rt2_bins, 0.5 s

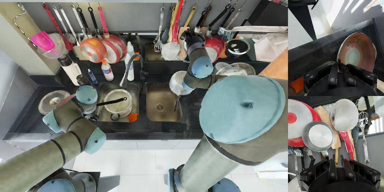R 728 -267 428, 100 -6 -1, 6 98 19, 22. L 362 326 97, 9 36 -93, 43 83 37, 4. Camera 79 0 758, 55 -2 -83, -1 -100 2

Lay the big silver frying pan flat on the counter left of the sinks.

0 128 128 128 128 128 128 189 133 139 116 133 124 131 255
